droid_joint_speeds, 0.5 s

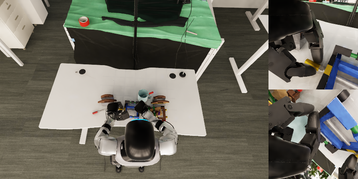R joints -28 -23 56 21 -76 7 -3, 320 -46 22, 36 -22 -91, 52 85 0, 0, tips 5 79 127, 5 86 121, -44 44 62. L joints -17 22 -33 34 31 6 25, 331 108 13, 24 -31 -92, -95 10 -29, 11, tips 18 -73 127, 17 -87 130, -33 -36 59. Camera -133 37 1129, 50 -3 -87, -1 -100 2

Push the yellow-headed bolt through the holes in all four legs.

[0.00, 0.00, 0.00, 0.01, 0.00, 0.00, 0.00, 1.00, 0.000, 0.000, 0.000, 0.000, 0.000, 0.000, 0.000, 0.000, 0.000, 0.11, -0.02, 0.03, -0.39, 0.00, 0.50, -0.27, 1.00, 0.000, 0.000, 0.000, 0.000, 0.000, 0.000, 0.000, 0.000, 0.000]
